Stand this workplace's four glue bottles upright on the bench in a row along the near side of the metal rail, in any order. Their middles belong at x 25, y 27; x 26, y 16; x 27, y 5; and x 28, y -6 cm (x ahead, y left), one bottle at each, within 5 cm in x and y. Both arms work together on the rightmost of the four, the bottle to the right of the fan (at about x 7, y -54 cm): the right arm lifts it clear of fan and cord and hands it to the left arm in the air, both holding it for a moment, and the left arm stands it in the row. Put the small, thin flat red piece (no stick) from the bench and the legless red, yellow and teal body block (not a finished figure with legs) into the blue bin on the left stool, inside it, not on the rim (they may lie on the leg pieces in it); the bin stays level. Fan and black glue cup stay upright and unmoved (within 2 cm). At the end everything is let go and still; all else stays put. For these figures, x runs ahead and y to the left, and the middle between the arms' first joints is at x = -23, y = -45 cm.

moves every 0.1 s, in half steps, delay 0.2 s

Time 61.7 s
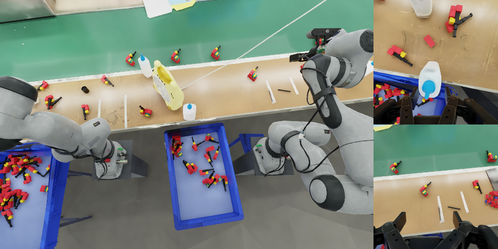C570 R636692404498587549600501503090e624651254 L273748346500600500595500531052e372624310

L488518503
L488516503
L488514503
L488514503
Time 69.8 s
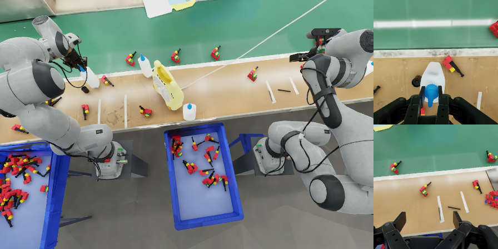C570 R636692404498587549600501503089e624651254 L346748431501600499599499510027e380625331

L497520510
L497520510
L497518508
L499514506
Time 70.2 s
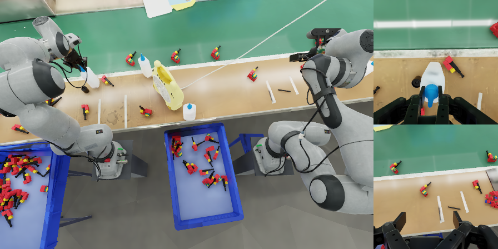C570 R636692404498587549600501503089e624651254 L345749431500600500599500511027e379626332

L500508504
hold
L500496500
L498494500
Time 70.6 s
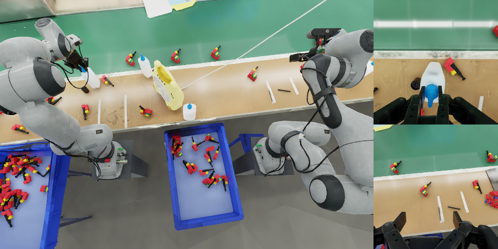C570 R636692404498587549600501503089e624651254 L346751432500600500599500513027e379626333

L498494500
L498494500
L498494500
L500494500
